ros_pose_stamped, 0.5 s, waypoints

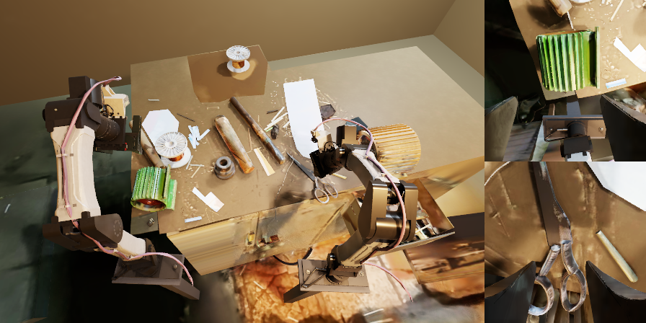R 362 -297 226, 44 26 -86, 51 -86 0, 52. L 275 358 455, 45 0 -89, 1 -100 1, 87. Camera -149 -11 1064, 54 2 -84, 4 -100 0
right_pose: {position: {x: 0.3615, y: -0.2971, z: 0.2255}, orientation: {x: -0.931, y: -0.255, z: -0.254, w: 0.068}}
right_gripper: {position: 0.0519}
left_pose: {position: {x: 0.2746, y: 0.3583, z: 0.4550}, orientation: {x: 0.972, y: 0.005, z: 0.233, w: 0.003}}
left_gripper: {position: 0.0870}

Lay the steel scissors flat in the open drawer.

right_pose: {position: {x: 0.3606, y: -0.2946, z: 0.1688}, orientation: {x: -0.932, y: -0.249, z: -0.255, w: 0.066}}
right_gripper: {position: 0.0510}
left_pose: {position: {x: 0.2746, y: 0.3584, z: 0.4553}, orientation: {x: 0.972, y: 0.006, z: 0.234, w: 0.003}}
